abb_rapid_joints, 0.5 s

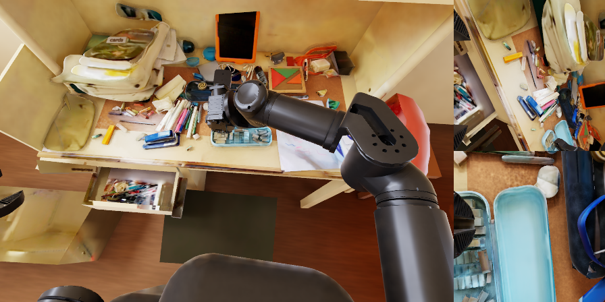R joints 89 -174 -79 -68 -159 24 -68, 526 58 53, 25 0 -97, 0 -100 0, 11. L joints 26 34 73 -122 4 50 -97, 262 539 201, 69 -43 -59, -50 -86 4, 94. Camera 148 19 714, 41 3 -91, 7 -100 0
T_ROB_R: MoveAbsJ [89.1,-173.6,-79.0,-67.8,-159.1,24.1,-68.3], vmax, fine, tool0;
T_ROB_R: g_MoveTo 11.4;
T_ROB_L: MoveAbsJ [26.1,34.3,73.3,-122.1,4.4,50.2,-97.2], vmax, fine, tool0;
T_ROB_L: g_MoveTo 94.4;

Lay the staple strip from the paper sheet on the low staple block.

T_ROB_R: MoveAbsJ [90.2,-175.7,-78.3,-63.7,-158.1,25.5,-66.6], vmax, fine, tool0;
T_ROB_R: g_MoveTo 6.2;
